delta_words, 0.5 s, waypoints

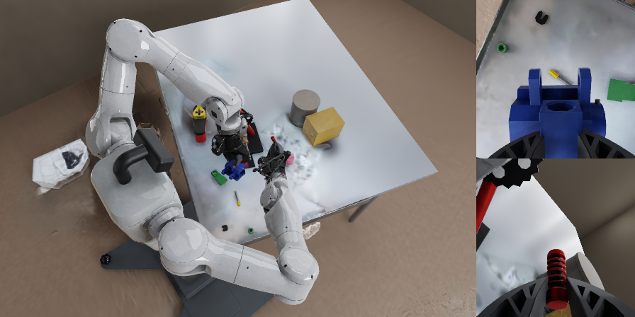R 149 1029 655, 4 17 99, 58 -81 11, 15. L -19 971 551, 7 97 -24, -74 21 64, 25. Camera 1199, 0 86 51, 100 0 0

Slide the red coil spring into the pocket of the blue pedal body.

R left 14 up 18 near 7 tipaway 2 ccw 5 tipright 8 close 15 L left 2 down 7 near 1 tipnear 5 ccw 7 tipleft 4 close 25
